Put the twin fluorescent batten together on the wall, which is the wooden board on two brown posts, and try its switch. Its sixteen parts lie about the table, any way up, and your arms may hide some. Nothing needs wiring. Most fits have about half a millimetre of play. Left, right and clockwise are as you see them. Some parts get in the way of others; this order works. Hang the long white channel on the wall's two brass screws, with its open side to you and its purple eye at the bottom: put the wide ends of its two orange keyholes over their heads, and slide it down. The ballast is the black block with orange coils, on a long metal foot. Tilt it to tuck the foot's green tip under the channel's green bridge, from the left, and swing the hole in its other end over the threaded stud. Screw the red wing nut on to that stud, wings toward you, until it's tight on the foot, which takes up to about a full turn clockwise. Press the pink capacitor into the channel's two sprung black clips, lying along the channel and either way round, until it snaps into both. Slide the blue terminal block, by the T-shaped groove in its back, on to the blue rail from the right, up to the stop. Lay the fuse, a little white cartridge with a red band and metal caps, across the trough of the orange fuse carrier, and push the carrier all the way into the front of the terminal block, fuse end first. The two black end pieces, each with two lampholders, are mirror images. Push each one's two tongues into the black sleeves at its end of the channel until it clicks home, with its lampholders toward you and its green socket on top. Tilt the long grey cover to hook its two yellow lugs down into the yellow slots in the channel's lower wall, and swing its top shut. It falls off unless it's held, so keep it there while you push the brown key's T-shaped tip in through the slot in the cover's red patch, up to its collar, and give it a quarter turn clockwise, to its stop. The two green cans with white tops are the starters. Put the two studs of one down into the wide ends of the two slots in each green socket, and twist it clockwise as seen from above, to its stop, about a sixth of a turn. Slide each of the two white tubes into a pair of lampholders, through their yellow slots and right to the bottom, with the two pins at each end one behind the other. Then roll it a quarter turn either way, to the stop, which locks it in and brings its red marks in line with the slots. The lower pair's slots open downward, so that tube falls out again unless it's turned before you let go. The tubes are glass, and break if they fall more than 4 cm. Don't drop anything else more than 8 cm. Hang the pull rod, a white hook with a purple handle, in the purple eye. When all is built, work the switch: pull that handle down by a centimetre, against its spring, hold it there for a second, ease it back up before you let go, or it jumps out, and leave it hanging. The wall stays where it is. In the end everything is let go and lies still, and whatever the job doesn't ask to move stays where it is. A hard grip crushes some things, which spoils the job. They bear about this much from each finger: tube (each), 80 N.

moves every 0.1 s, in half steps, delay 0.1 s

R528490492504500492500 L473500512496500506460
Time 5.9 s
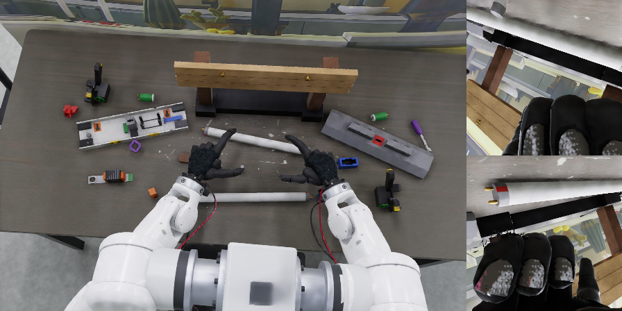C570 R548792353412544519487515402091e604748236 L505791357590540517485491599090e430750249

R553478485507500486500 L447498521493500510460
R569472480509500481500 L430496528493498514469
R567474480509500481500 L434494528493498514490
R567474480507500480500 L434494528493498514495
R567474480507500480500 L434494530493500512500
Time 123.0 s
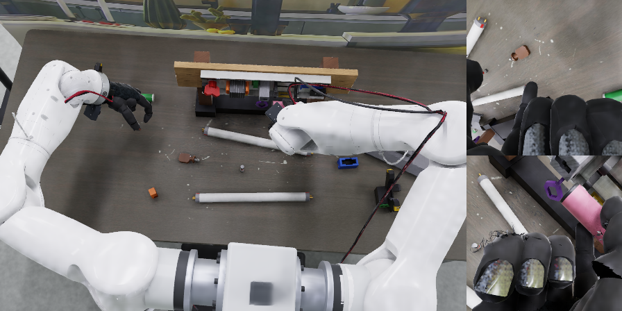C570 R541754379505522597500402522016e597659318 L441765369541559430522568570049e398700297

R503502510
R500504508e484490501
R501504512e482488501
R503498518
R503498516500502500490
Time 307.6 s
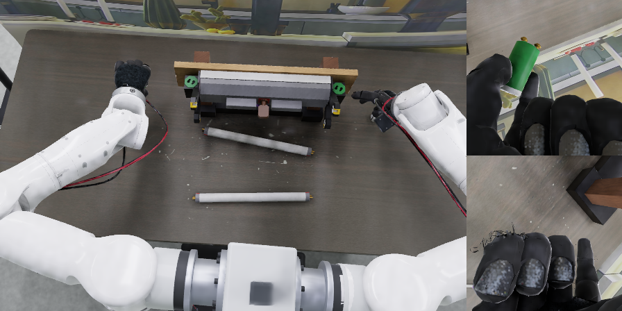C570 R594765385418548529444425466061e637694286 L445752393524593527463484591018e394692291

R514524505507472476500e493482520 L535448484512486467490
R514524505507472476500 L537450486512486467490
R514526505505472476500 L539454488512488467490
R514526505505472476500 L544458491512488467490
R514524507507472476500 L548460495512488467490
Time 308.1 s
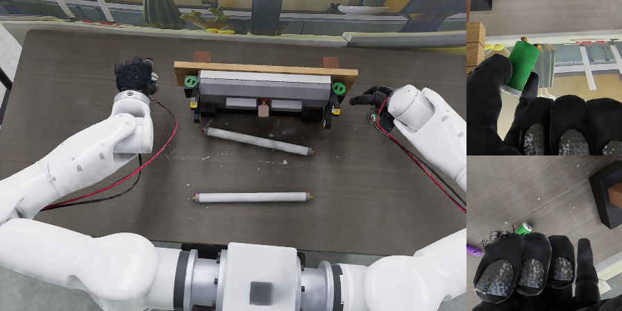C570 R597771387424563514440440447061e635692290 L453741391544581539448487585018e394694288

R516524505506472474500 L556464499512488469490
R514524505506474474500 L560468500512488469490
R512526505505474476500 L566474502512488467490
R514526505505472476500 L566472504512486469490
R516526505507472476500 L571470508514488471490
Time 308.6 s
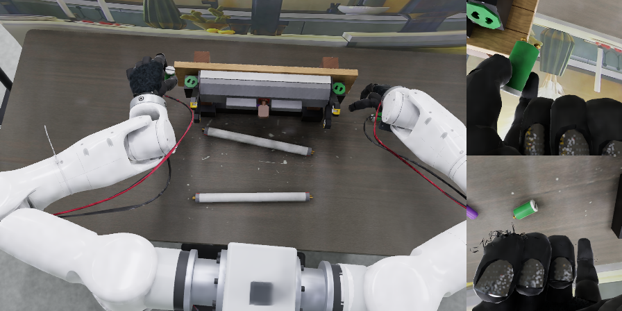C570 R600777389441580499445459427061e633691295 L469732391561558555434498575018e397696296

R516524505507472476500 L573474508512490469490
R514524505506472474500 L542490503505494480490
R514524505506472474500 L514498499502498494490
R514526505507472476500e494510506 Le500480508
R516526505507472476500e494512506 Le500474508
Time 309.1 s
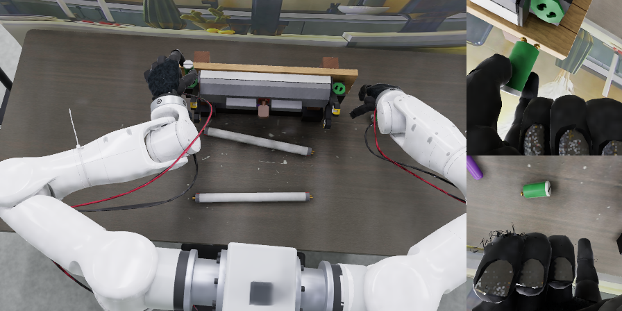C570 R603782391460591493458475413061e631691297 L478729392565546561431503572018e402700304

R514528503507474476500
R514528503507472476500
R516528503505472476500
R518528503504474474500
R516528503506472474500 Le502476508
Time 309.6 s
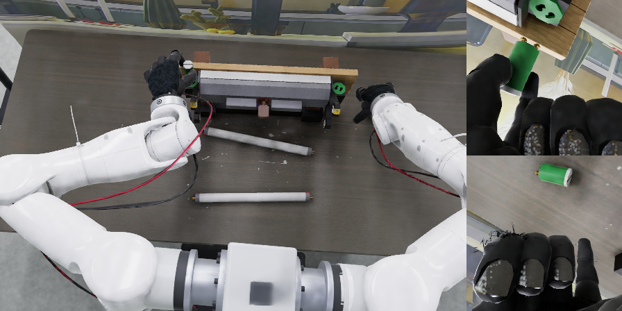C570 R607788393486599492480489403061e629692300 L478729392565546561431502572018e402697305

R514528503506472474500 Le502474508
R518530503506474474500
R516528503507472476500
R514518499503484486500
R512518499501488486500
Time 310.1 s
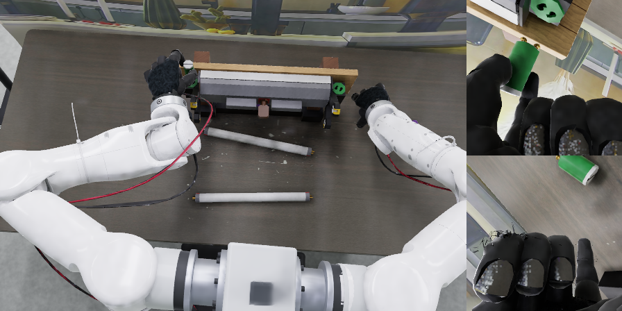C570 R609794394506600497501497400061e627694303 L478729392565546561431502572018e403694305

R512516503503484484500 Le502478506
R512518501503482484500 Le502478508
R512512499501492490500
R508512500502492492500e500512498
R508512504503488488500e500512498
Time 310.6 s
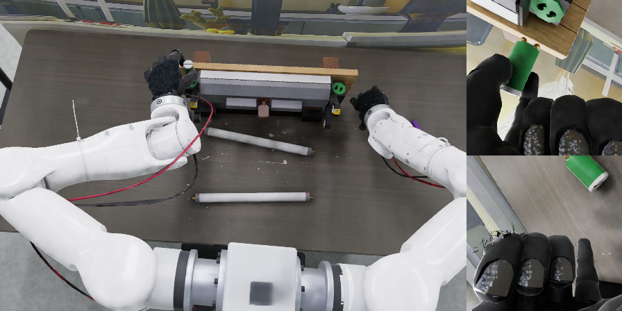C570 R610797395518598501513499401061e625694304 L478728392565546561431502572018e403692306

R512516501503486486500
R510514501503488488500 Le502480506
R508508500502494494500 Le502482506
R506504498
R506502500
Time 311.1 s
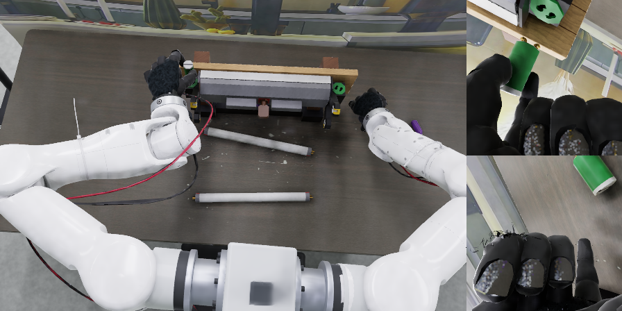C570 R612799396525597506522500403061e625696305 L478729392565546561431502572018e403690307

R506502500
R506502500
R504502498
hold
hold
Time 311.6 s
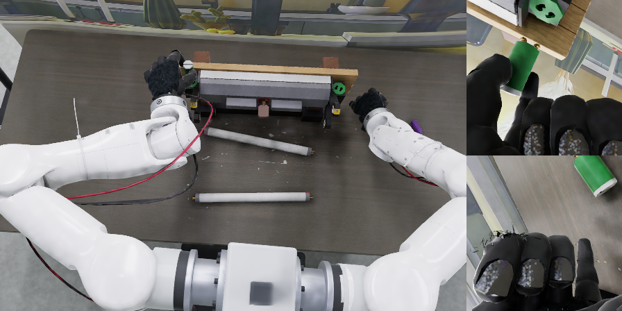C570 R612799396525597506522500403061e625696304 L478729392565546561431502572018e403690307

hold
L500512500
L500522500
L500526500
L500518500
L500514500
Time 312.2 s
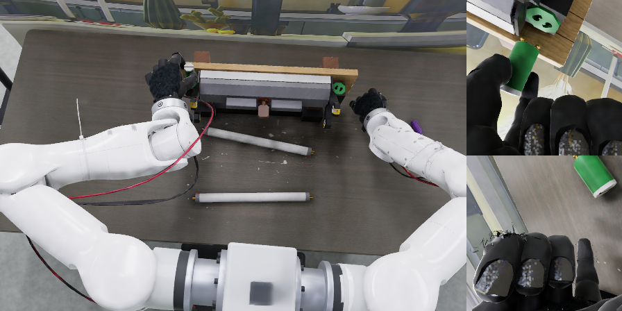C570 R612799396525597506522500402061e625697304 L478732392565546561431503572018e404691308

L498514500500502500490
L498518500e502492504
L496520500e504492506
L498514502
L500508502
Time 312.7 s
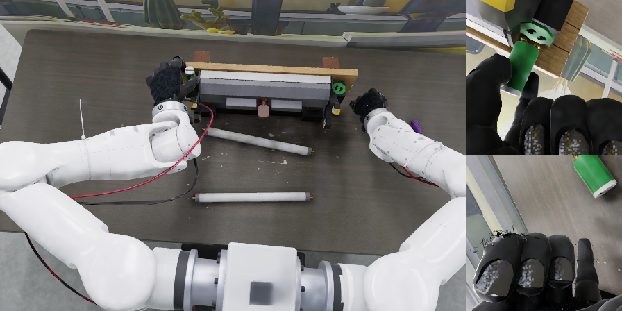C570 R612799396525597506522500402061e625697304 L478735392566546560432503573018e404690308

hold
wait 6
L500504500
L498508500
L498510500
L500510500
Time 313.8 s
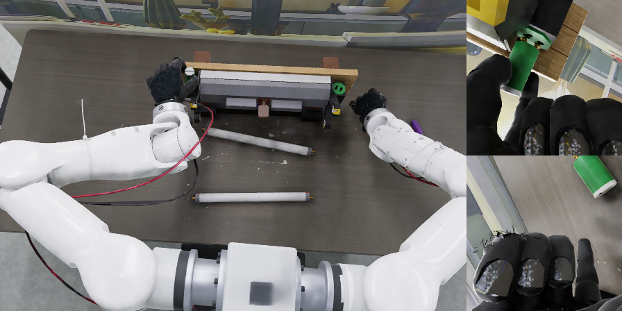C570 R612799396525597506522500402061e625697304 L478737392566546560431502573018e405691309

L500510500
L500510498
L500514498
L500516498
L498516498
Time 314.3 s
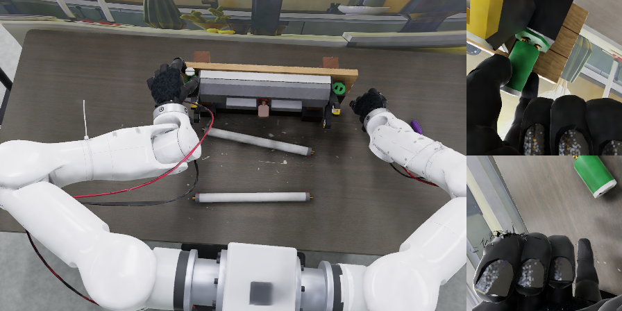C570 R612799396525597506522500402061e625697304 L478737392566544561432501573018e405691309

L500500500500500500490
hold
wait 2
L498502498502502496490
L498504496504504492490
L498506496502502494490
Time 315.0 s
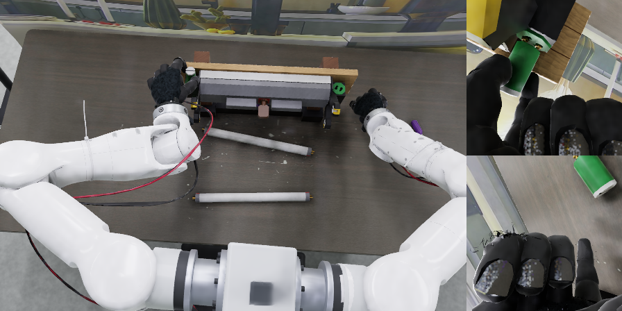C570 R612799396525597506522500402061e625697304 L478737392568541561432502574018e405692309

L500506496
L500504496
hold
L502502498
L502502498
L500504498
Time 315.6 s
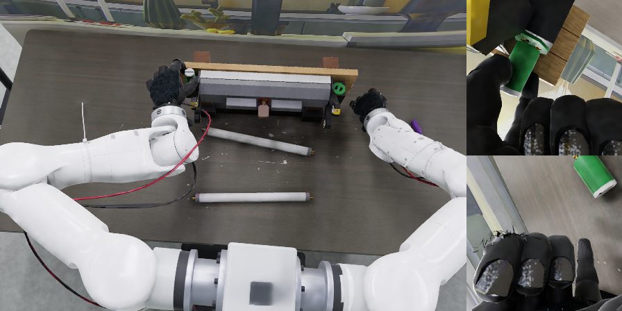C570 R612799396525597506522500402061e625697304 L478738392568541561433503574018e404692308

L500506500
L502508500
L502508500
L502506500
L500506500
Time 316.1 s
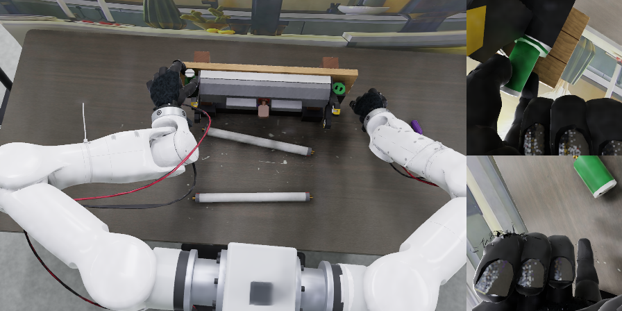C570 R612799396525597506522500402061e625697304 L478739392568540561433502574018e405692308

L500506500
L500506500e498510496
L500506500e498510496
L500506500
L500506500
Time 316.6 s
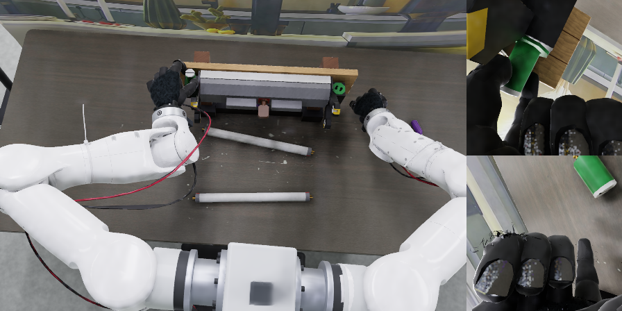C570 R612799396525597506522500402061e625697304 L478739392568540561433502574018e404693308

L500506500
L500506500
L500506498
L500506498498510500490
L500504500500520500490
L496506500500522502490
L496506500500522502490
L496504500500522500490
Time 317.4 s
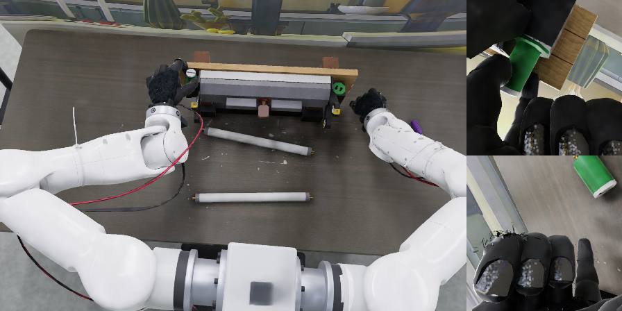C570 R612799396525597506522500402061e625697304 L479739392576539552443501582018e401691304

L496504500500522500490
L496506500500524502490
L496506500498526502490
L496506500498526502490
L496504500500528502490
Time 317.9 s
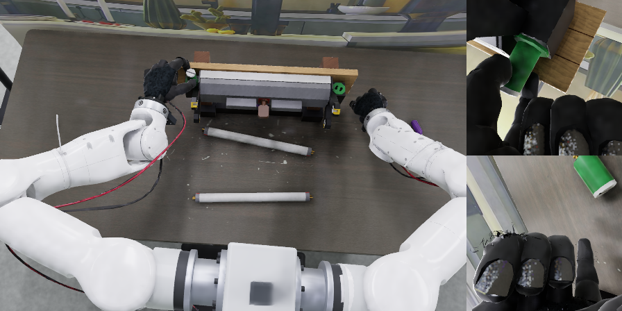C570 R612799396525597506522500402061e625697304 L479739392586539534463500593018e398688298

L496506500500528502490
L496506500500528504490
L496506500500528504490
L496506500498528502490
L496506500498530502490e500508502
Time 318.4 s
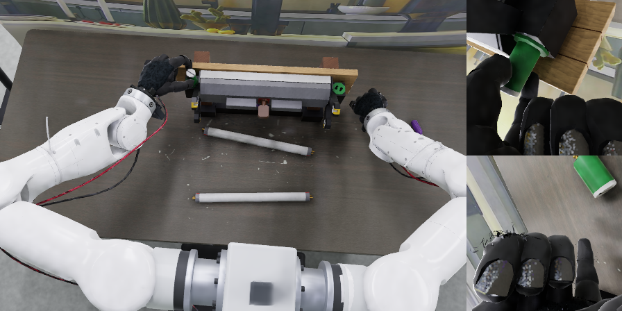C570 R612799396525597506522500402061e625697304 L479739392591539511489499599018e397687296

L498506500500532504490e505508510
L498506500502532504490
L500506502502534504490
L500506502500538504490
L500506502500540504490
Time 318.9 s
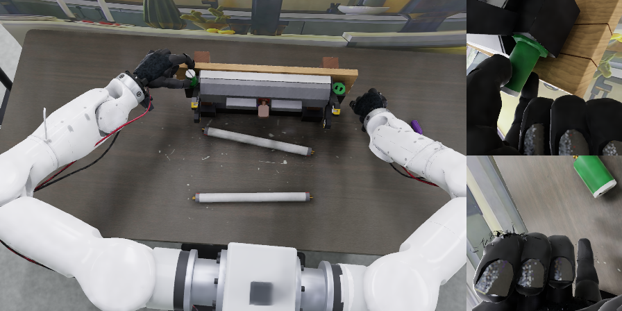C570 R612799396525597506522500402061e625697304 L478739392590540484518499598018e399688300

L498506500500540504490
L498506500502540504490
L498506500502534502490
L500506500500530502490
L500506500500518502490
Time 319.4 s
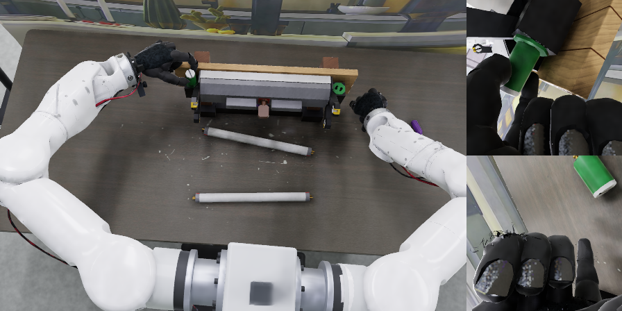C570 R612799396525597506522500402061e625697304 L478739392580541456549498587018e406688311

L500506500500506502490e504514504
L500506498e498512496
L502506498
L502506498
L500506498
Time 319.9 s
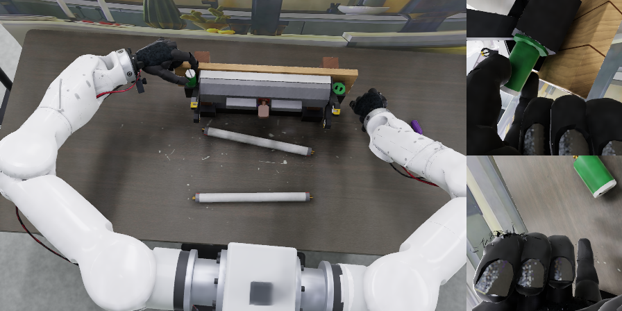C570 R612799396525597506522500402061e625697304 L478739392577541452554498584018e409690313

L500506498
L500506498
L500506498500502502519
L500506498500502502519
L502506498500500502514
hold
L500496500
L498496502
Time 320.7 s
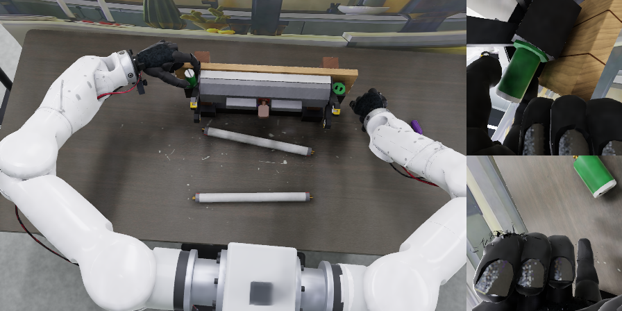C570 R612799396525597506522500402061e625697304 L479740392577542451554499584030e409690313

hold
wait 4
R510512503500500500471
R520526505500500500471
R516520503500500500488
R512518501
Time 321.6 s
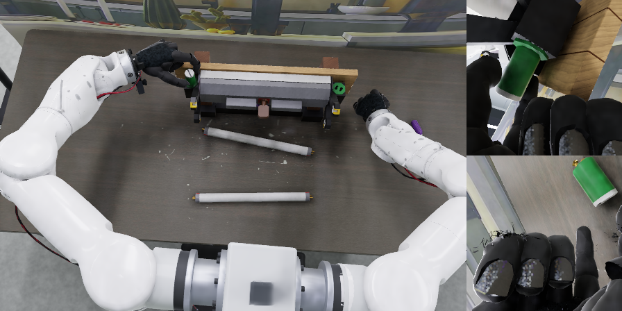C570 R615802396526596506522500402032e624699305 L478740392577542451554499584030e408690313

R512518505
R514522503
R508512504
R506510504
R506510504
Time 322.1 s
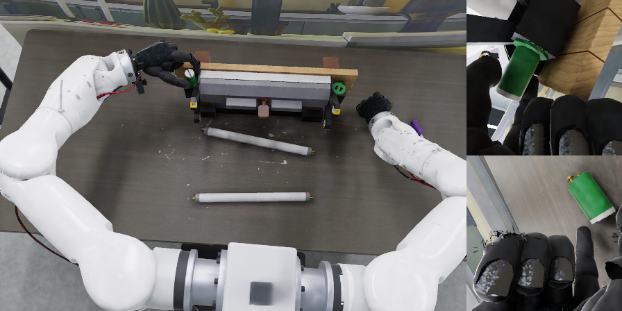C570 R618806397526596506522500402032e623702305 L478740392577542451554499584030e408690313

R506512502
R506512504
R506512504
R506510504
R502504502
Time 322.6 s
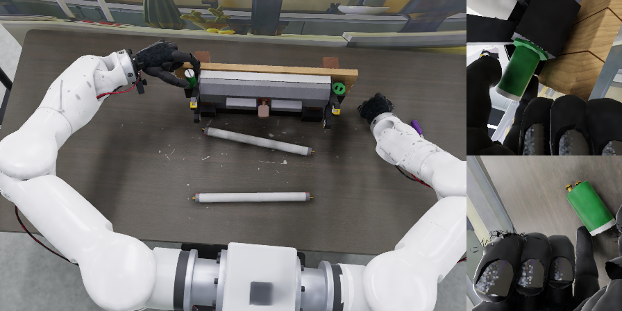C570 R620809397526596506522500402032e621704306 L478740392577542451554499584030e408690313

hold
hold
hold
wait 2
R498500500500500500467
R498500500500500500467
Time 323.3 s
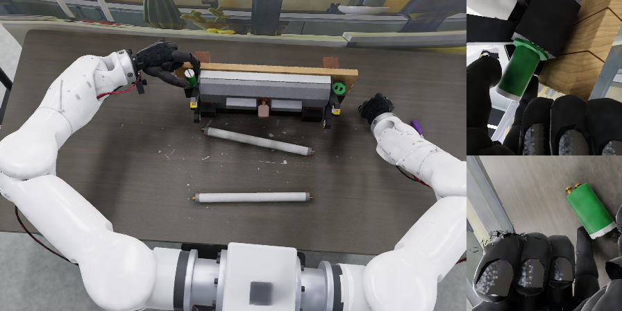C570 R620809397526596506522500402025e621704306 L478740392577542451554499584030e408690313

R498500500500500500486
R500500500500500500486
R500500500500500500486
R500482500
R500464500
R502454502
R502454502
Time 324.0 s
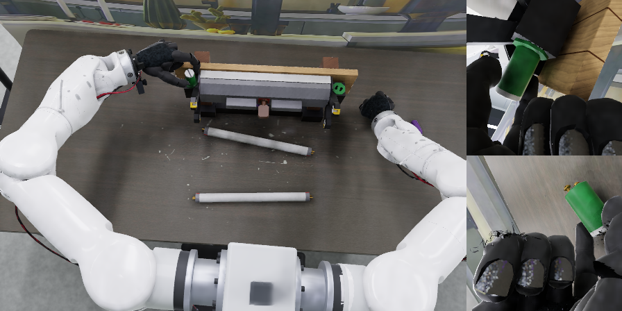C570 R620804397525597506522500402017e623701305 L478740392577542451554499584030e408690313

R502472500
R502490500
hold
R504500498
hold
R504500498
hold
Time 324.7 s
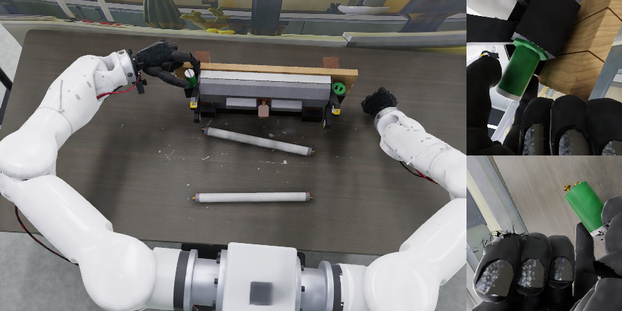C570 R620800397525597506522500403017e625698304 L478740392577542451554499584030e408690313

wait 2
L498486498505492490500
L494472496511486479500
L489470491511484477500
L491470490511482477500
L494470492513482475500
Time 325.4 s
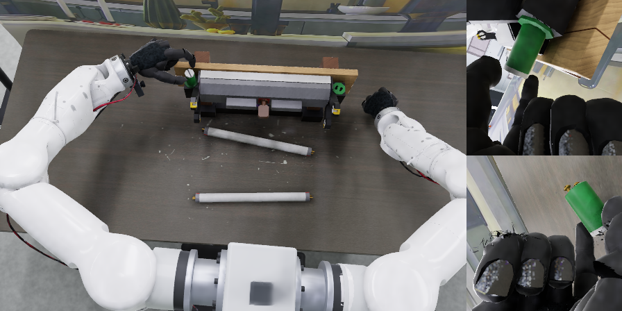C570 R620800397525597506522500402017e625698304 L476733392588533465541483589030e404692307

L495470490513484475500
L493472490513484477500
L494470492513482477500
L494472492511482475500
L495472490511484475500
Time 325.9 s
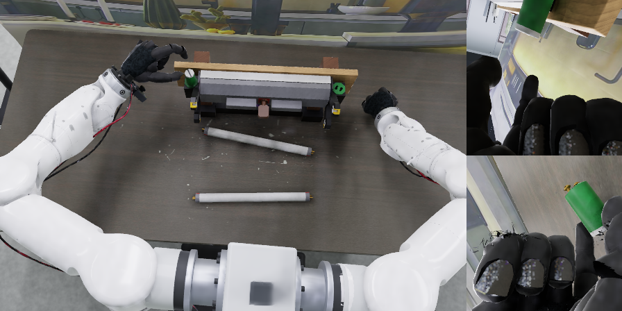C570 R620800397525597506522500402017e625698304 L474723391598515484520465591030e400694301

L498488492505492488500
L502500494
L502502498
L502502498
Le500510496
Le500510496
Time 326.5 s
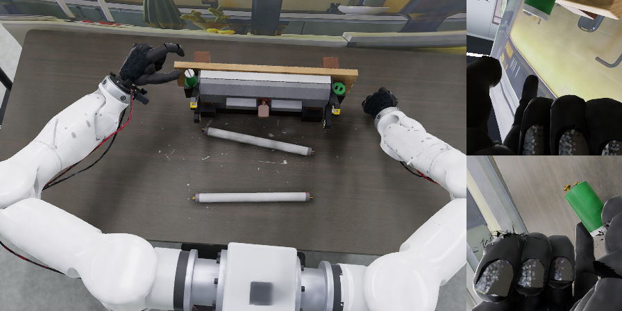C570 R620800397525597506522500402017e625698304 L474721390599510488515462591030e399695299

hold
hold
hold
hold
hold
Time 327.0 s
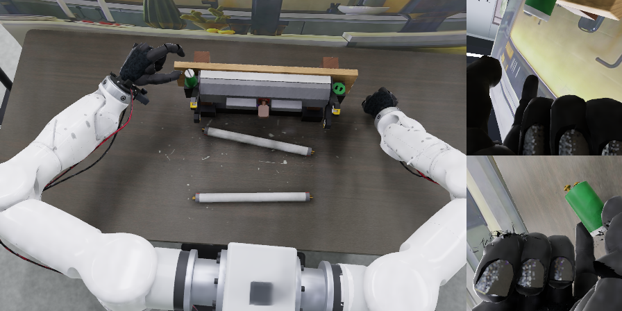C570 R620800397525597506522500402017e625698304 L474722390599510488515462591030e399696299

hold
hold
Re511520483
Re520542465
Re519556455
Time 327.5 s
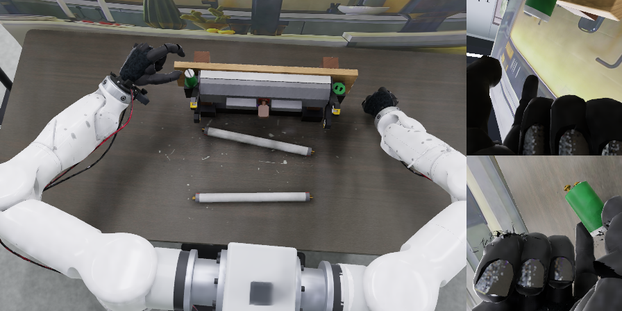C570 R620800397526596506523500403017e626700302 L474722390599510488515462591030e399696299

Re513562453
R510504495e509568449
R525516482496504494490e507574444
R533520476494504492490e500586436
R541518476493504490490e494596430
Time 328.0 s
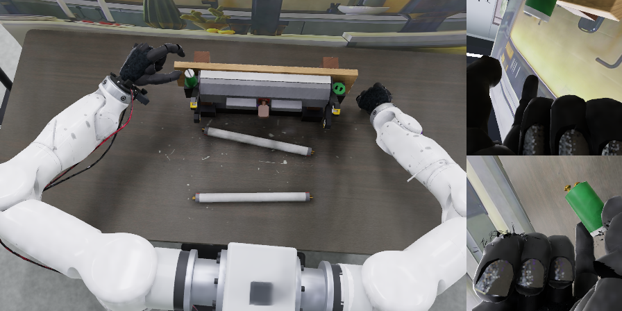C570 R615798400522597509524504403017e628711295 L474722390599510488515462591030e399696299

R547516475493506490490e486606427
R554516473493506488490e475614423
R566516470493508488490e463622418
R576518467493510486490e455626419
R590520463493512486490e461610424
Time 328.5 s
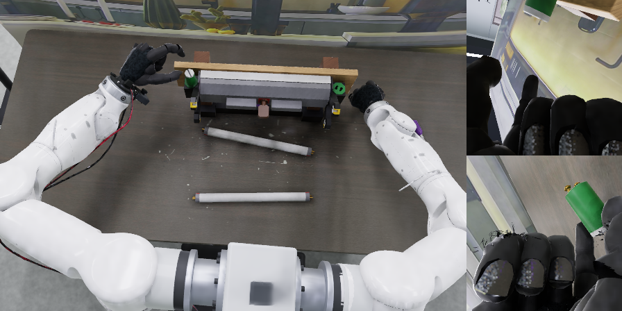C570 R607797403519598511528505404017e625722291 L474722390599510488515462591030e399696299

R602524456491516485490e468592430
R611528451491518485490e476576435
R613530449489518483490e482558441
R609530449489518483490
R601528452489516485490
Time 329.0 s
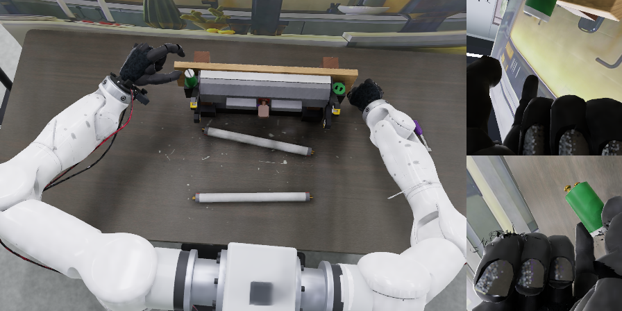C570 R609797402518598511526506404017e621730287 L474722390599510488515462591030e399696299

R588524459491510483490e502518468
R582522463491508483490e500518470
R578524461491510485490
R584524461491510483490
R584524461491510483490
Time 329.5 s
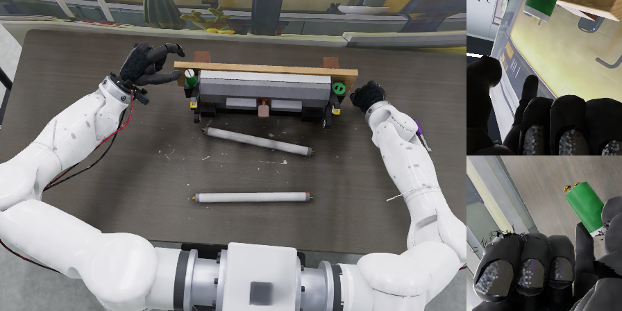C570 R613798401521597510525504403017e620733285 L474722390599510488515462591030e399696299

R558514472493508488490
R533504486496504494490
R518502493
R514502497
R508502498
